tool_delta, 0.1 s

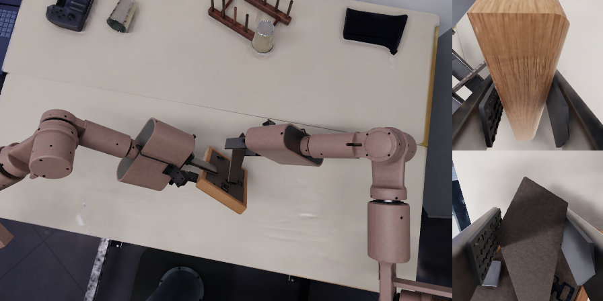R 22 764 141, -71 70 12, 68 72 -17, 44. L -47 751 76, 74 64 -20, -59 48 -64, 28. Camera 895, -1 99 17, 100 1 0

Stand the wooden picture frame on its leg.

R500500500500500500456 L500500500500500500472
